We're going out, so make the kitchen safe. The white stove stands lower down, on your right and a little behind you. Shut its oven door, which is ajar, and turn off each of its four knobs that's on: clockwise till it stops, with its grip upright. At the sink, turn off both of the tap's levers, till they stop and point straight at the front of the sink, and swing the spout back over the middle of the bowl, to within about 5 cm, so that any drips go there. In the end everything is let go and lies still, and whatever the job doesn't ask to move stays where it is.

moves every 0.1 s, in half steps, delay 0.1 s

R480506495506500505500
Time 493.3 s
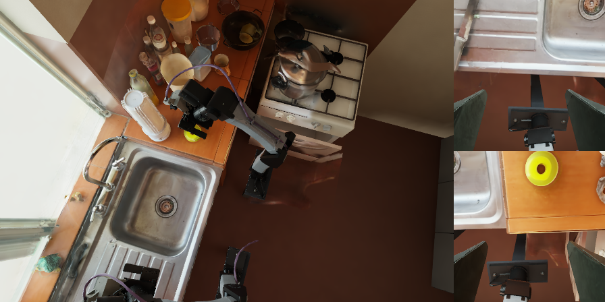C575 R472714334455588516532499595087 L432716200457590511525500597087

R459510492513500512500
R423518481524498524494
R404518475533500532494
R389524470540504539492
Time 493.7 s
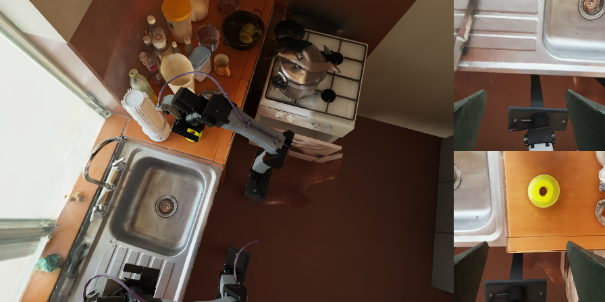C575 R463717334448583520529495596085 L432716200457590511525500597087

R382530472543508542495
R381536476545510540492
R383536483547512540495
R380536486549512539492
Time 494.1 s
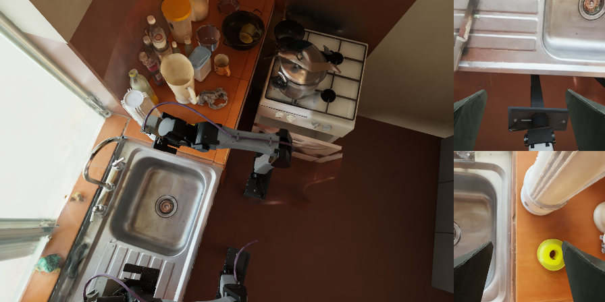C575 R439722327426559533528482594075 L432716200457590511525500597087

R380550486551512533495
R379560488552510529492
R379562491554510524495
R377554508548510516495
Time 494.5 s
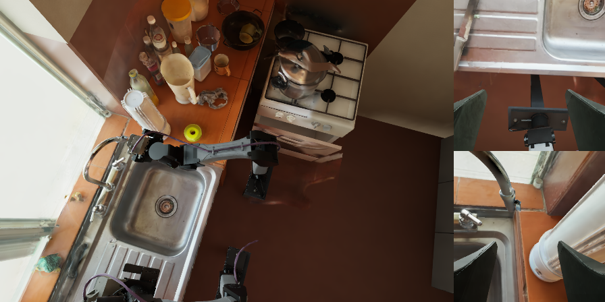C575 R410726321413517546540471587065 L432716200457590511525500597087

R375550522541508508500
R383516540527506503500
R395476551517502505500
R418454552509502508500
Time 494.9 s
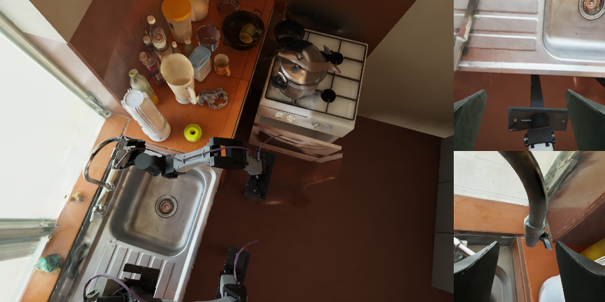C575 R391739322413506550543458580061 L432716200457590511525500597087

R431458543505500510500
R454476518503496506500
R472488504503494503500
R483488498503494503500
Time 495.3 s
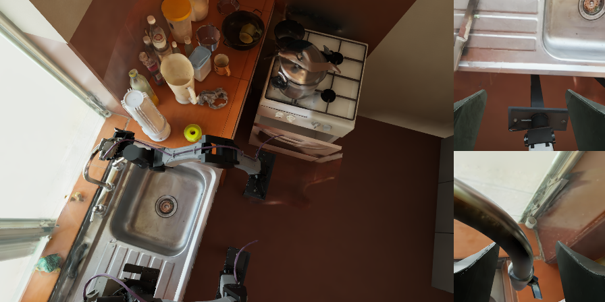C575 R381735330415503553546457577061 L432716200457590511525500597087

R486482501
R486482501
R487482502
R490486502
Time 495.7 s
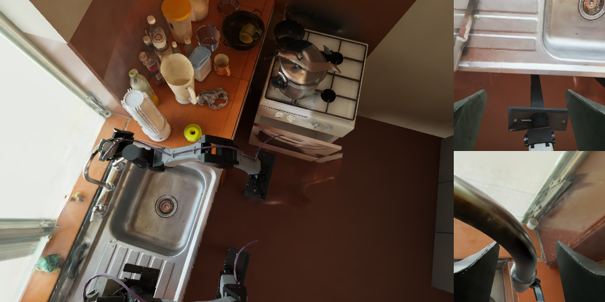C575 R380734330414502551545456578061 L432716200457590511525500597087

R494492500
R497498500
hold
hold
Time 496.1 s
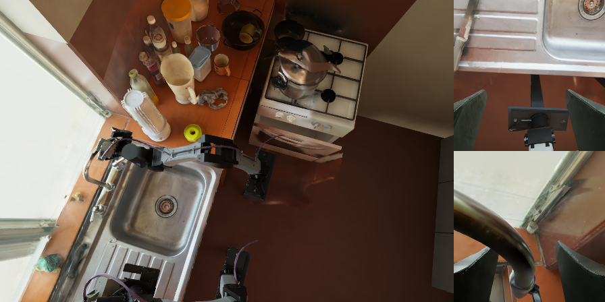C575 R379733330414501550545456578061 L432716200457590511525500597087

hold
hold
R499498501499502501485
R497498503499502501485
R497498503499502501477
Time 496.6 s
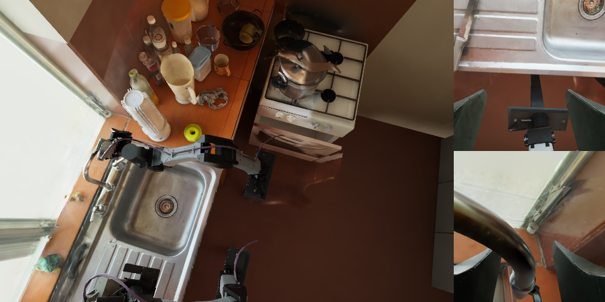C575 R379733330414501550545456578051 L432716200457590511525500597087

R497502503500502500485
R499502504499502499479
R499502504499502499487
R500502503499502499490
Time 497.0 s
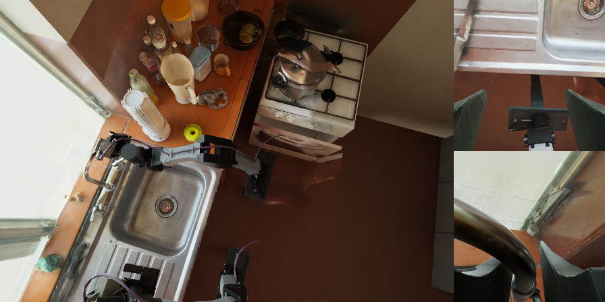C575 R378733330413501550545456578024 L432716200457590511525500597087

R503500506
R504500504500502500495
R504500504500502500495
R515502495496500496506
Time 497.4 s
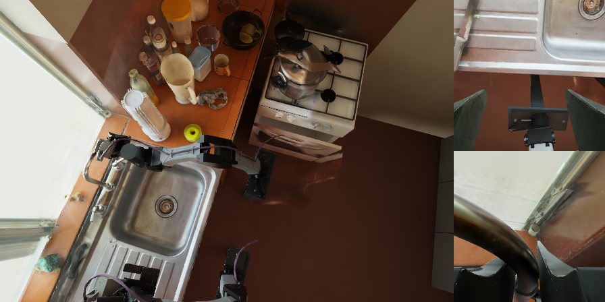C575 R378733330413501549544456578020 L432716200457590511525500597087

R526504489494500492500
R543504474488496486500
R559506459484494482500
R572506444478492483500
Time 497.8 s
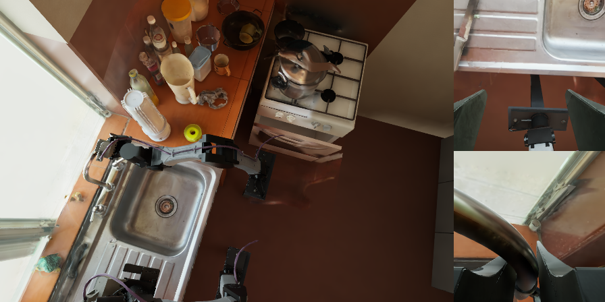C575 R380734329413508548540454580019 L432716200457590511525500597087

R577504432474492484500
R500500500500500500500
R500500500500500500500
R496500496
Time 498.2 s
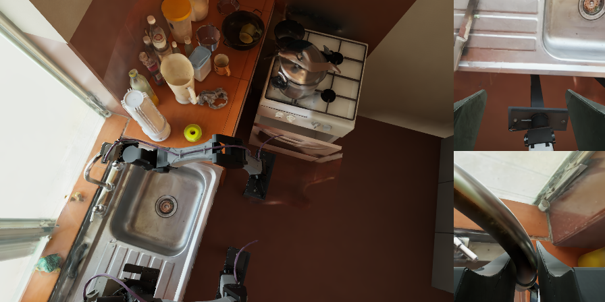C575 R386735324413517546535456583018 L432716200457590511525500597087

R508500488
R508500488
R508500488
R519498479496496499500
R528494469490494499500
R546496455484494497500
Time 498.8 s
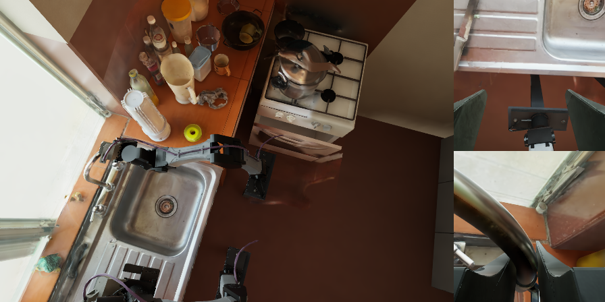C575 R386735325413517546535456583018 L432716200457590511525500597087

R558496439478492494500
R561496423475492491500
R561498415473492491500
R555496407468494493500
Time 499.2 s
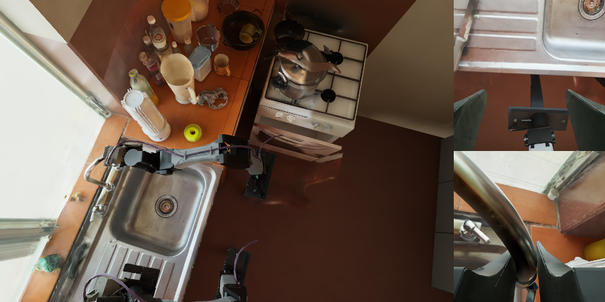C575 R392736319413526542530459586019 L432716200457590511525500597087

R550496400467494495500
R541496395467494497509
R534494393467494500500
R526494391467494500514
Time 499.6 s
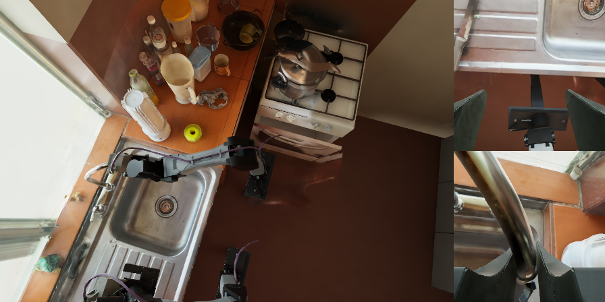C575 R400736305415538536526471592018 L432716200457590511525500597087

R520492386466494502500
R511488383465496506496
R504486385465498509488
R494486387465498512493
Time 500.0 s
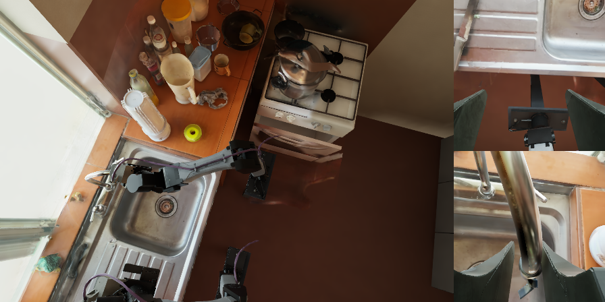C575 R404737293416544531525480595028 L432716200457590511525500597087

R489490393467498510500
R487496410472498507500
R486498423478498507500
R490498442483498507500
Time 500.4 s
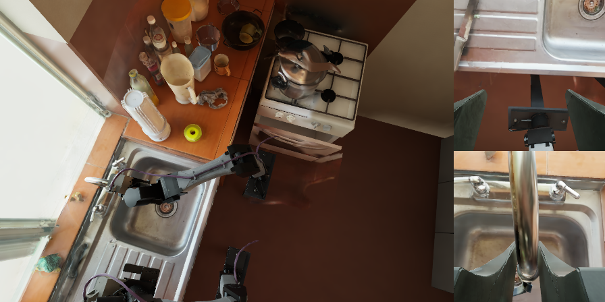C575 R403735278414545524525496597021 L432716200457590511525500597087

R497500459489498503500
R497500470493498502500
R499500472494496503500
R500500473496496502500
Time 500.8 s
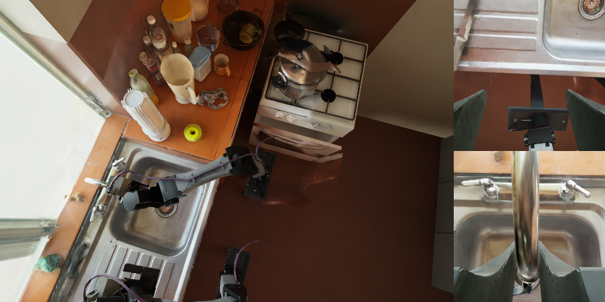C575 R402735276414545523526501597021 L432716200457590511525500597087

R500502473
R500500476
R499500483
R498500490
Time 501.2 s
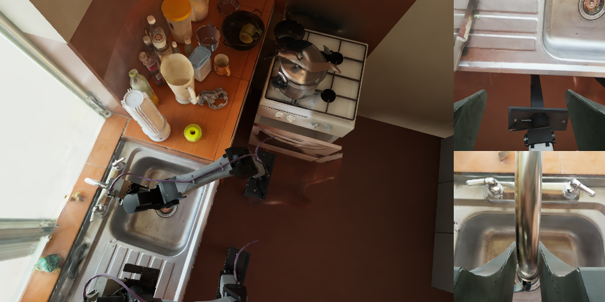C575 R402735274413545522525502597021 L432716200457590511525500597087

R498500496
hold
hold
hold
R501498499500500500514 L488508511502502504494
